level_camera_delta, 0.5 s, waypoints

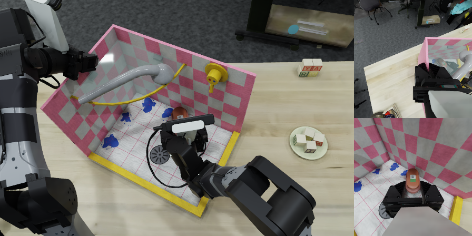R -45 797 427, -14 37 92, 99 -2 16, 57. L -264 532 494, 36 65 67, 88 0 -47, 8. Camera 843, -7 87 49, 100 7 0

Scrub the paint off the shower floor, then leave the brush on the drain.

R427504527498491502487 L501498500501499499492
